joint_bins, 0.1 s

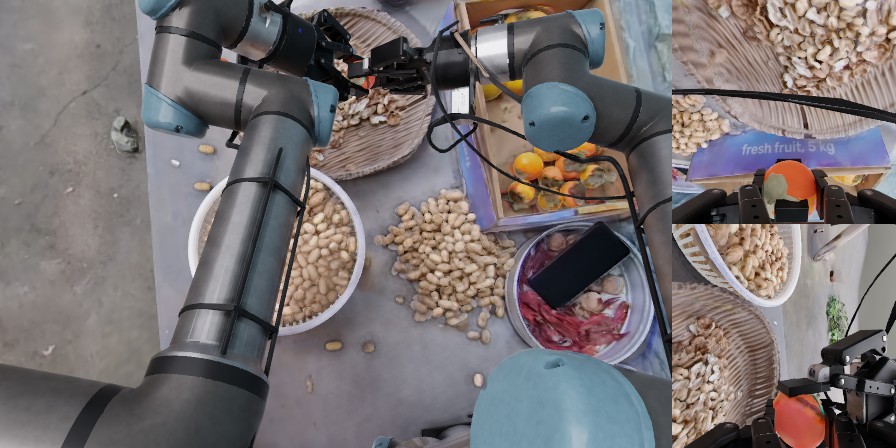R joints 68 -65 94 -96 -30 -25, 661 -87 205, 15 87 -47, 8 46 89, 38. L joints 72 -56 82 -126 -141 77, 660 -87 203, -13 -77 -62, 98 -17 0, 41. Camera 354 39 884, 13 -9 -99, -13 -99 7

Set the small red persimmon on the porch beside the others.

128 128 128 129 128 128 1 128 128 128 127 128 128 4
